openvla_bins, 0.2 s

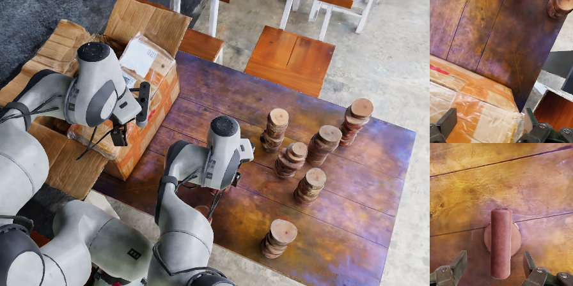R 14 114 1294, -2 45 89, 83 51 -24, 74. L -258 -34 1157, 0 48 88, -1 88 -48, 88. Camera 1269, 0 -47 -88

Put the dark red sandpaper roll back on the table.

128 128 128 128 128 128 215 128 128 128 128 128 128 254
